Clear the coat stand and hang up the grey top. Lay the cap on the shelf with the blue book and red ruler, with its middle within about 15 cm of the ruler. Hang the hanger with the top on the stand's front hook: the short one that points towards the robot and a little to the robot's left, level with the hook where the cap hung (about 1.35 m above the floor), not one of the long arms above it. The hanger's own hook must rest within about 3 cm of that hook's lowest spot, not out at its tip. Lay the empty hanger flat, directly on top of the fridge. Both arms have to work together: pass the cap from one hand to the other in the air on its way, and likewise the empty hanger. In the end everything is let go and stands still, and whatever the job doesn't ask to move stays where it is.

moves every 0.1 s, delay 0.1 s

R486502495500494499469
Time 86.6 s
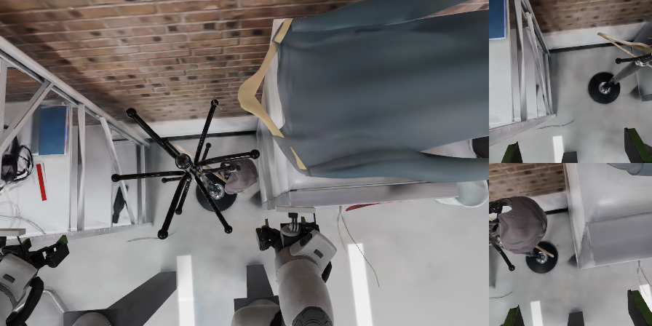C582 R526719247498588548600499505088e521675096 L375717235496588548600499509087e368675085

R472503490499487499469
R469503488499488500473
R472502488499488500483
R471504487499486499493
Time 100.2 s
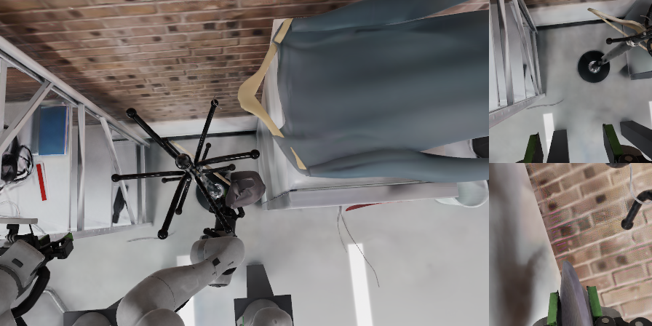C582 R485822271508542590403481517026e449688175 L378724235502594535600495508056e366668092

R474497474502498497490 L512518499488502495500
R483497482 L508511501492501497500
R484498483501498498490 L508509500493501497500
R482497482500497497490 L510512497491501496500
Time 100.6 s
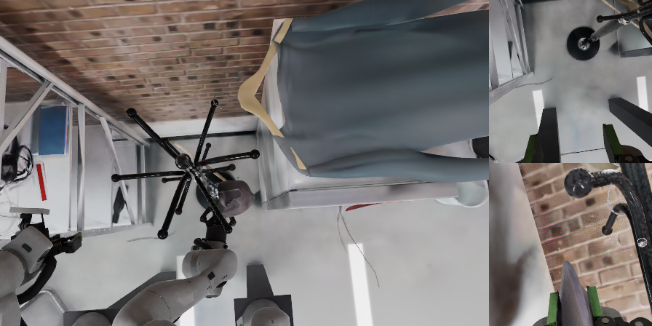C582 R477822263506541591402484514026e449685169 L382730234507597522599491507056e365662100

R474496475501497497490 L512518499488502496500
R483496482 L507511502492501498500
R486497483501498498490e504493491 L508509500493500497500
R483496481500498497490e507489494 L510512496491500496500
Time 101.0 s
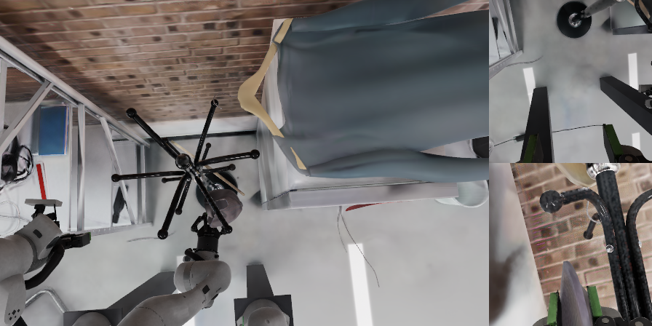C582 R468820255504540592401488510026e450682163 L385736234511599509599488507056e364656110

R474494475500497497490 L512518498488501496500
R483496482 L508511502492501498500
R486497483501498498490 L507508500492501498500
R482496481501498497490 L508511496490501497500
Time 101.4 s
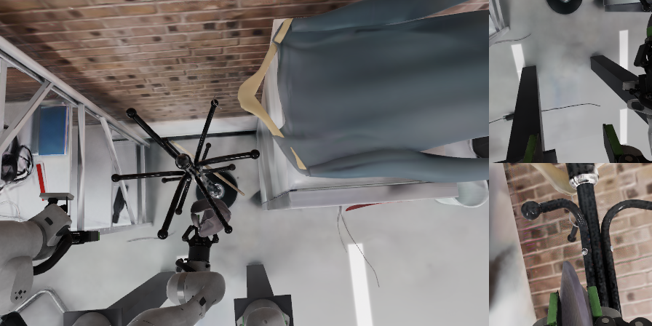C582 R460819247502540592401491506026e453678159 L389741233515599496599485508056e364652119

R473493474500497497490 L511518499488501496500
R484494482e508491493 L508512503493500498500
R487494484500498498490 L507509499493500498500
R483494482500498497490 L508510496490500497500
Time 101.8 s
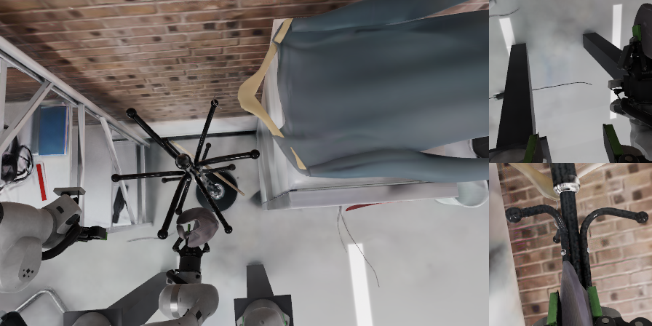C582 R452817239500540592400494503026e456675154 L392747232519597483598483510056e365650130

R474492473500497497490 L510518499487501497500
R484494482501498498490 L507512504492501498500
R487495484500498498490 L507509500493500498500
R483493481500498496490 L507510496491500498500
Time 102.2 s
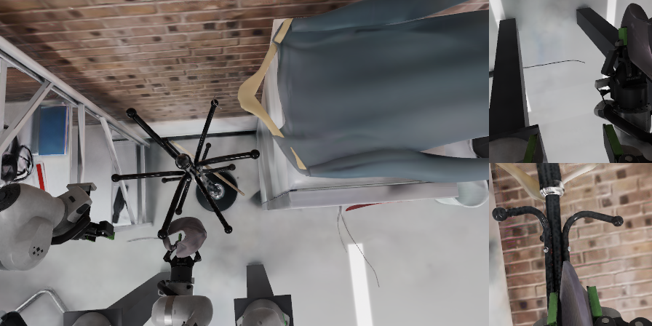C582 R444814231498540592400498499026e459672151 L395753232522593469597481512056e365648142

R474490473499497496490 L509518498487500498500
R484493482500498498490e507493498 L507513503492500498500
R488494485500498498490 L506510501492500498500
R484492482500498497490 L507510497491500498500
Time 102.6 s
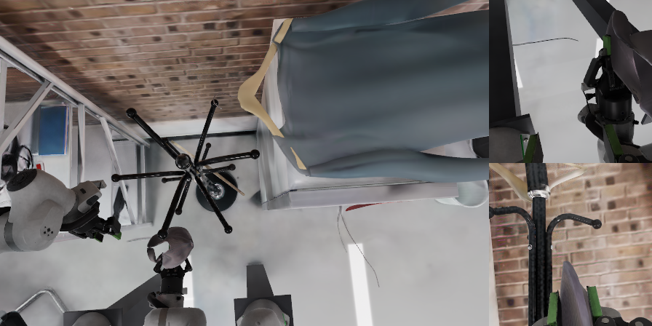C582 R436811222496540591400502495026e463669148 L398759231524587457597480515056e367649154

R474488472499497497490 L510519498487500498500
R484492481500498498490 L507514502492500499500
R488493485500498498490 L506510500492500499500
R484492481499497496490 L508510498491500499500
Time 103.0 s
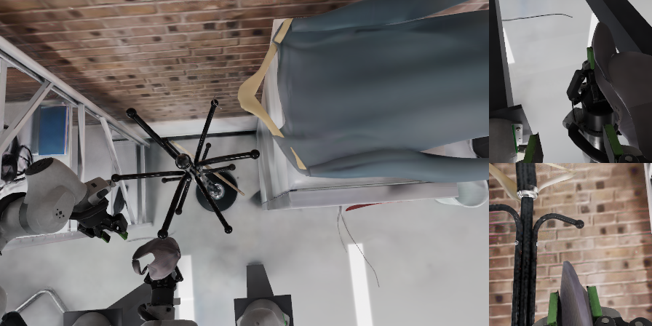C582 R429808214494541591401505491026e466666147 L401765230526579445597481517056e368651166

R476487472499496496490 L510520499487500498500
R486491482 L507515502492500499500
R497498495 L508515500490500499500
R502502502 L512519496485500498500
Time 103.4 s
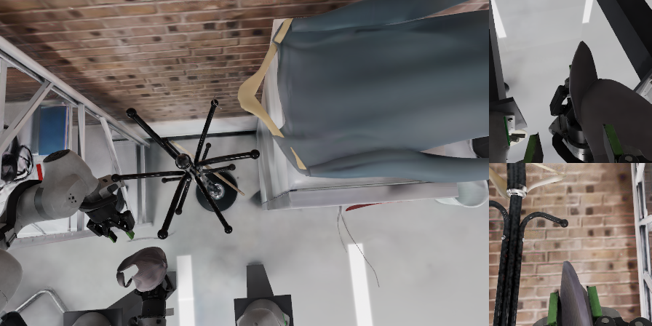C582 R422804206493542590401509487026e469664145 L404772229527570434596482520056e369656179

L516534497480500498500
L515536500481500499500
L508515500489500499500
L508512499491500499500
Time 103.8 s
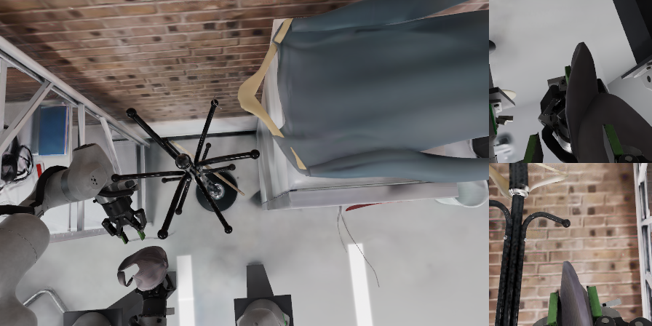C582 R423805207493542590401509488026e469665145 L409784227529551419596485524056e371668198

L509516497489499500500
L510524496487500500500
L508520499490500499500
L506509500493500500500
